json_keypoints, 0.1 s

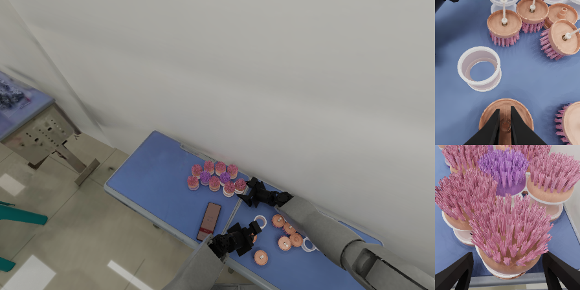R 547 -63 21, 47 75 -47, 85 -53 0, 66. L 341 -81 52, 31 -67 -68, -91 -42 1, 10. Base. Camera 161 61 972, 56 -1 -83, -1 -100 0
{"right": {"points": [490.4, -152.4, 77.3, 510.4, -39.6, 21.4, 583.4, -85.6, 21.1]}, "left": {"points": [303.8, -0.4, 133.2, 327.0, -87.2, 52.2, 354.4, -74.4, 51.9]}, "base": [0.0, 0.0, 0.000]}

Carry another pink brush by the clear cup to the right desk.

{"right": {"points": [491.0, -151.1, 76.2, 510.7, -38.1, 20.3, 584.2, -84.4, 20.0]}, "left": {"points": [302.1, -4.2, 129.5, 327.5, -89.7, 48.5, 349.0, -79.9, 48.3]}, "base": [-0.1, 0.0, 0.000]}
